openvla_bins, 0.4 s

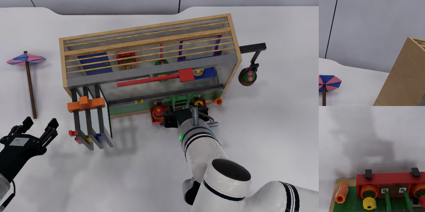R 47 5 761, -10 -31 95, -99 16 -5, 37. L -233 38 699, 30 -63 72, 93 4 -36, 53. Camera 868, 0 -30 -96

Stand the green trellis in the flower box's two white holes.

128 129 128 128 128 129 123 128 128 128 128 128 128 252
